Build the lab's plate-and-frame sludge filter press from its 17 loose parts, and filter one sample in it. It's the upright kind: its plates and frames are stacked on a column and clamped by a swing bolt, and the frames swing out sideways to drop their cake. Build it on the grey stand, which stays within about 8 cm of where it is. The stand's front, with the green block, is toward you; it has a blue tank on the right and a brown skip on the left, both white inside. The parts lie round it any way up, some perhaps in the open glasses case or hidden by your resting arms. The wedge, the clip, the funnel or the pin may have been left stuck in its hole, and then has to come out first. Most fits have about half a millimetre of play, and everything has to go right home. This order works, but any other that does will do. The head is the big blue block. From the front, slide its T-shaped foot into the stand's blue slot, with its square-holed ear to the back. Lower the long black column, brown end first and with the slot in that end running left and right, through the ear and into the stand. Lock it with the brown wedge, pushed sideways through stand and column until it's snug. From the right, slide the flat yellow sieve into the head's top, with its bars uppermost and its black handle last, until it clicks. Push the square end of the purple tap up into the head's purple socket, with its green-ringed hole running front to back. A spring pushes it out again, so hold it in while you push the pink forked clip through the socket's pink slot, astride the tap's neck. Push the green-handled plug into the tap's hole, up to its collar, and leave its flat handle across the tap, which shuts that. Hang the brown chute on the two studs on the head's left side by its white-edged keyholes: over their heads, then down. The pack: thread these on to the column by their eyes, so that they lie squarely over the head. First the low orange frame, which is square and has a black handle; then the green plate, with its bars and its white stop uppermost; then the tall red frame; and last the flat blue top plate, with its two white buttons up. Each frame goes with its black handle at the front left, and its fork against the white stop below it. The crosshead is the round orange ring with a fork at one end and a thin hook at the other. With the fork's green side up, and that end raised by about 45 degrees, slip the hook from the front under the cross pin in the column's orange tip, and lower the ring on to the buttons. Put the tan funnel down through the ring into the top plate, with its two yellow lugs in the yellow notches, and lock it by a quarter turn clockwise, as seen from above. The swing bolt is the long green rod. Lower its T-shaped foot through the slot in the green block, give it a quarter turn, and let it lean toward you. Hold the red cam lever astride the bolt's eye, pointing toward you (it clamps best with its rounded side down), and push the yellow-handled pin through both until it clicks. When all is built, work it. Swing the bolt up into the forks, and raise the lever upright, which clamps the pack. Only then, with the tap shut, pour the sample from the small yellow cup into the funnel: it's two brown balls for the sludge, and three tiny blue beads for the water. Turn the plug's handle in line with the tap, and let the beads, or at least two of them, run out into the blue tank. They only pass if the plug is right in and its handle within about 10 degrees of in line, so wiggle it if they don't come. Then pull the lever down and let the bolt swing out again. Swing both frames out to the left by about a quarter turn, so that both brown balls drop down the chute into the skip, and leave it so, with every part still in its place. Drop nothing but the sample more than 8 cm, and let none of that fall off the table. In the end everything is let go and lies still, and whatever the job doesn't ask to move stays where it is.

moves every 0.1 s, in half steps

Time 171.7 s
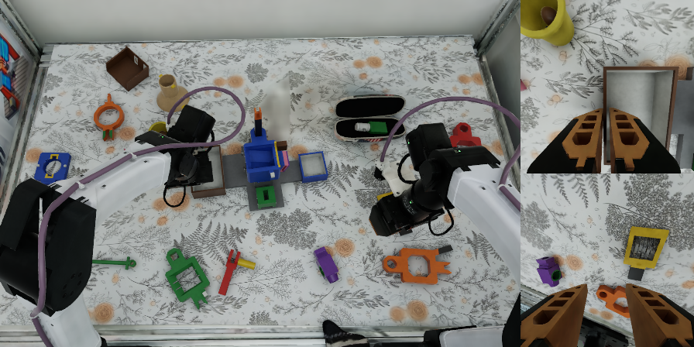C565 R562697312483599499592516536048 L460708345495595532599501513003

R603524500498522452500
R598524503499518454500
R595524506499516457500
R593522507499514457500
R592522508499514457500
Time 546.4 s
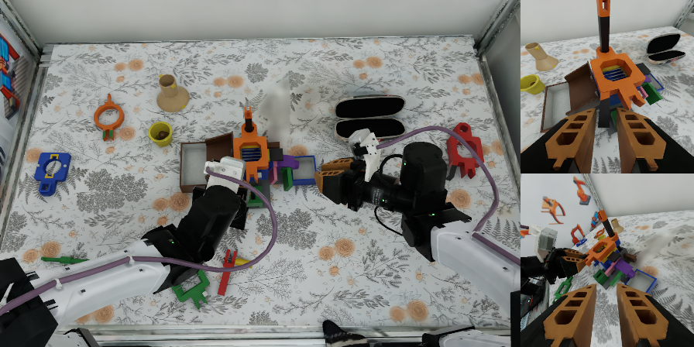C565 R526677332417533545555544571024 L486688333524552582596500472021

L499480496506502501500
L496476488506502501500
L492470479
L488464469
L480466458503498500540
L473474448500496500540
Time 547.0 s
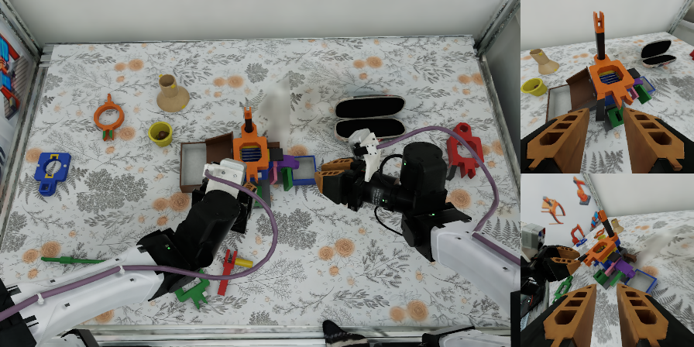C565 R526677332417533545555544571024 L487682329526550583596499471050

L461504435488482501540
L449528428480468502529
L440544423472458503520
L431548424471452504506
L428538426471448501500
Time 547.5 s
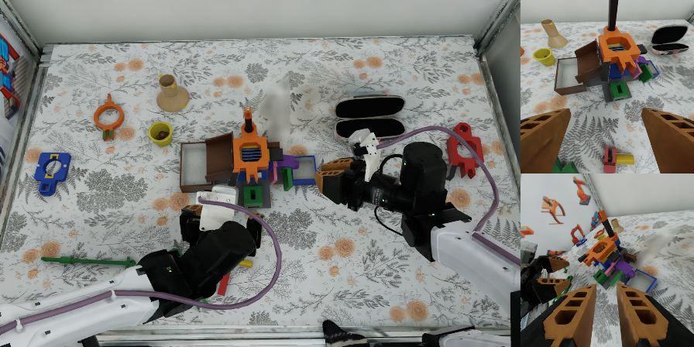C565 R526677332417533545555544571024 L482688315513561578599496487089

L431526431474446499500
L433524430474446499500
L429530425474446501500
L425538423472446505500
L421542421470446507500
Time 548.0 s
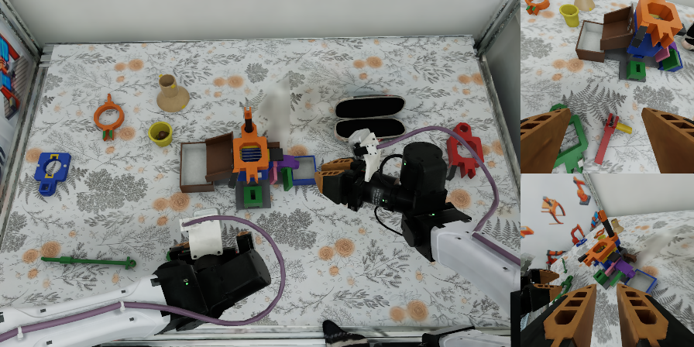C565 R526677332417533545555544571024 L476692302496573568598490517089

L425538426471450508500
L430532430473456507500
L439530435474462509500
L449520453480474510500
L454516459483480510500
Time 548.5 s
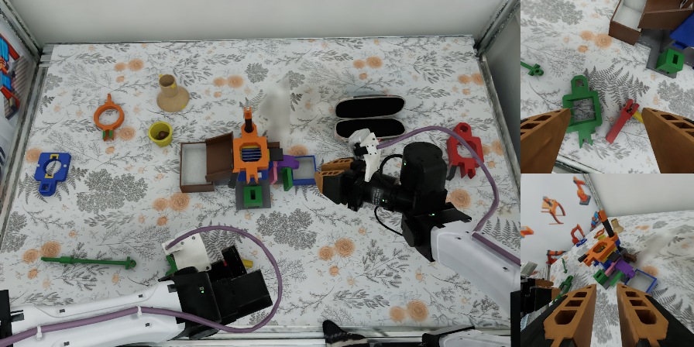C565 R526677332417533545555544571024 L470697293483580557591491540089

L458514461483484510500
L459514460483486510500
L460514462484488512500
L460512465485488513500
L460512467483490514500
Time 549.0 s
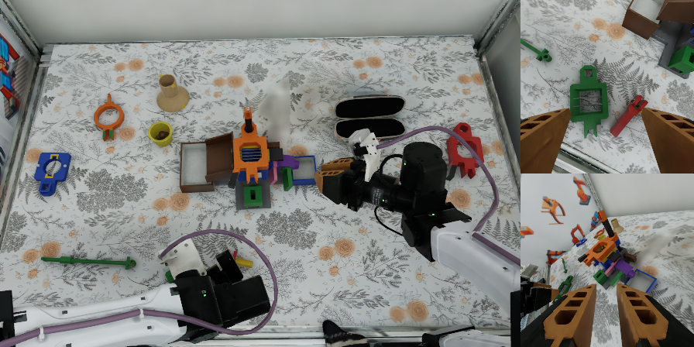C565 R526677332417533545555544571024 L468699289480584551587490549089

L460510467483490514500
L461508469485492513500
L464506474488494514500
L465504478489498515500
L466502480490500517500
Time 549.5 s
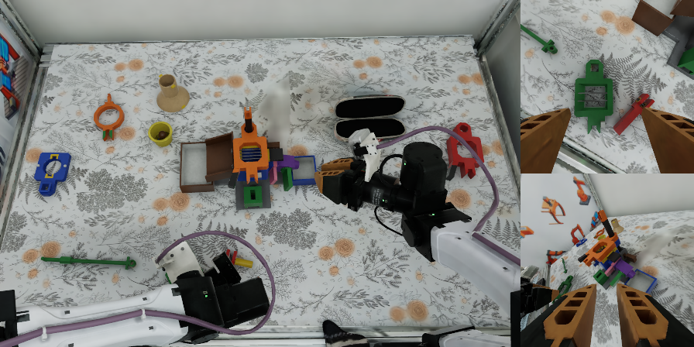C565 R526677332417533545555544571024 L467700287479586547584491554089

L466502483490502517500
L466502483490502517500
L467502484492502516500
L470500485492502516500
L475500489495502513500
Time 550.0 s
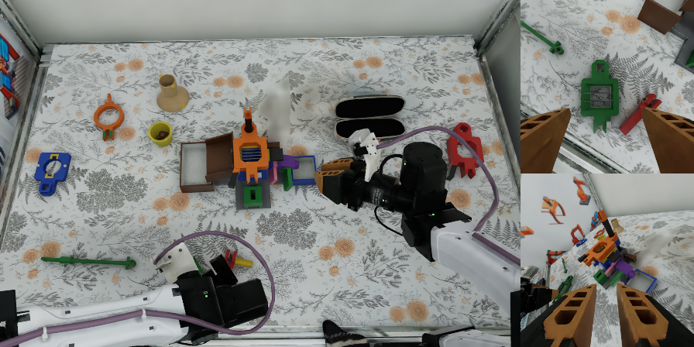C565 R526677332417533545555544571024 L465700286476586545584496554089

L481500491495502511500
L489500495497502507500
L493502497
hold
hold
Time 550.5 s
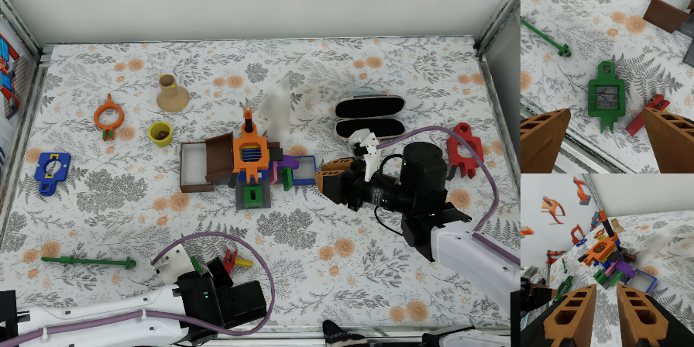C565 R526677332417533545555544571024 L463700285473586544584499554089

hold
L501518504
L499534508499500498500
L499532508
L501534512501498494500
L507532517501498492500
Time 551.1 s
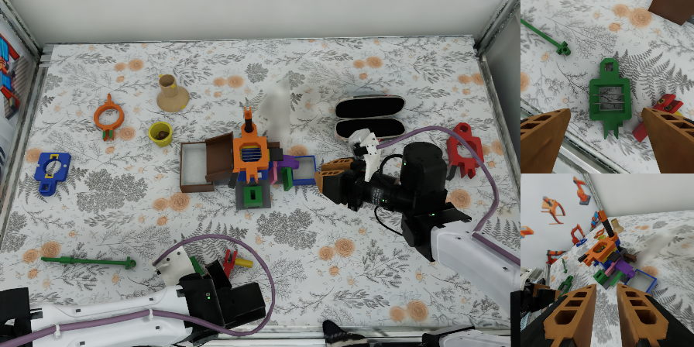C565 R526677332417533545555544571024 L462704285471586543585503552089

L506532518501496492500
L506530518501498492500
L506526518503498490500
L506524518504498492500
L504522517503498493500
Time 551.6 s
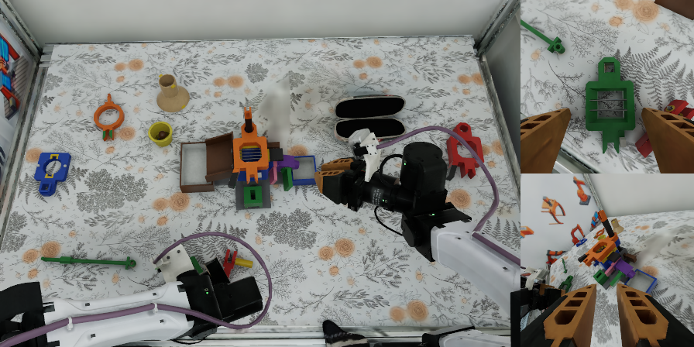C565 R526677332417533545555544571024 L461708286471586542585502553089

L504520517503498493500
L503520518504498492500
L502522516503498493500
L505518514503498493500
L507512513503498493500
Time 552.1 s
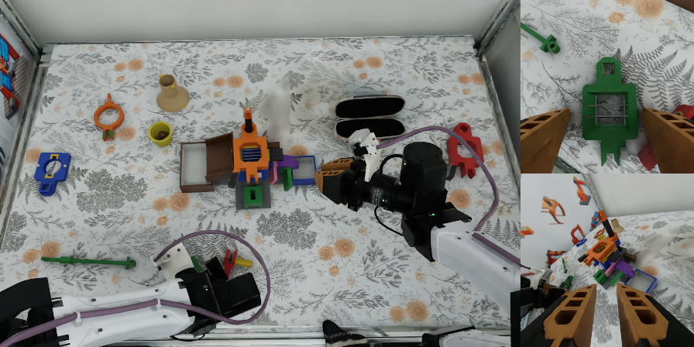C565 R526677332417533545555544571024 L460710287471586542585503553089

L507508510504498492500
L504508509504498492500
L504508509503498493500
L504506509503498493500
L506504508504498495500
